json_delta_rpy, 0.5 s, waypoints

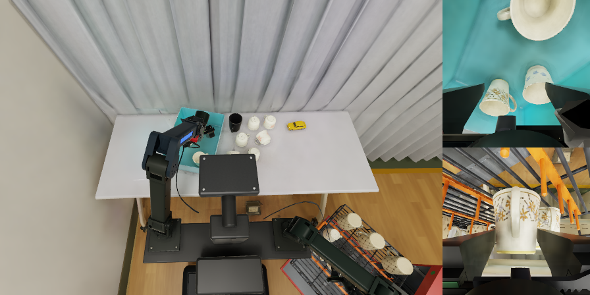R -126 -533 -115, 75 -1 -66, 0 100 -3, 54. L 433 139 103, 34 8 -94, -37 93 -5, 84. Camera -84 23 993, 47 0 -88, 0 -100 0

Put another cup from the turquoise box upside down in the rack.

{"right": {"position": {"x": 3.8, "y": 5.9, "z": -1.3}, "rotation": {"roll": 1.6, "pitch": -1.3, "yaw": 0.1}, "grip": 0.15}, "left": {"position": {"x": -5.0, "y": 7.8, "z": -3.0}, "rotation": {"roll": 2.7, "pitch": 0.9, "yaw": 0.3}, "grip": 1.00}}
